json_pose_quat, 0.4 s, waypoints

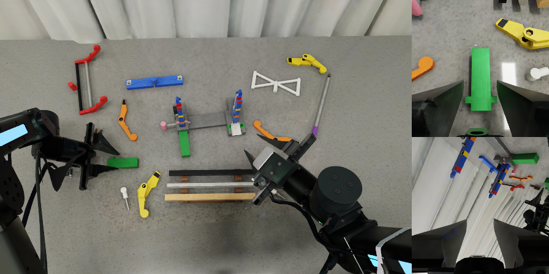R 342 -85 207, 80 54 -27, -60 67 -44, 39. L 395 252 33, -3 -66 -75, -100 5 0, 40. Camera 148 36 761, 37 -4 -93, -9 -100 0
{"right": {"position": [0.342, -0.085, 0.207], "rotation": [0.603, -0.405, 0.687, 0.038], "gripper": 0.039}, "left": {"position": [0.395, 0.252, 0.033], "rotation": [0.257, 0.645, -0.677, 0.244], "gripper": 0.040}}

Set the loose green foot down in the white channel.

{"right": {"position": [0.343, -0.084, 0.208], "rotation": [0.604, -0.405, 0.686, 0.039], "gripper": 0.040}, "left": {"position": [0.394, 0.250, 0.027], "rotation": [0.257, 0.650, -0.672, 0.244], "gripper": 0.000}}
